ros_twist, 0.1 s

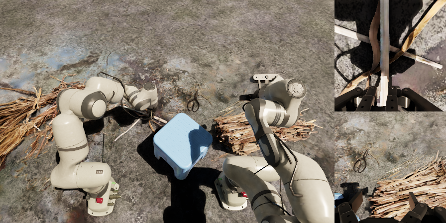R 348 -449 409, 49 -2 -87, -2 -100 1, 88. L 478 88 21, 1 1 -100, 92 -40 0, 17. Camera -192 13 1213, 51 -2 -86, -4 -100 1

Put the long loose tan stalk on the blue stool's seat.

right_twist: {linear: {x: 0.000, y: 0.000, z: 0.000}, angular: {x: 0.00, y: 0.00, z: 0.00}}
right_gripper: {position: 0.088}
left_twist: {linear: {x: -0.006, y: -0.004, z: 0.211}, angular: {x: 0.00, y: 0.00, z: 0.00}}
left_gripper: {position: 0.000}
